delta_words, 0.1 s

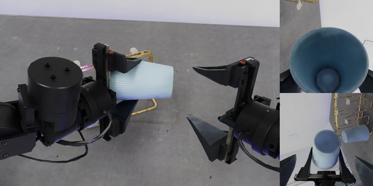R 91 327 274, -64 26 73, -2 93 -36, 87. L -8 348 329, 63 29 72, 5 -94 34, 72. Camera 622, 0 76 65, 100 0 0

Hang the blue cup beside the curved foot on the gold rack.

R right 0 tipaway 0 open 1 L left 1 up 8 near 1 tipright 1 close 16
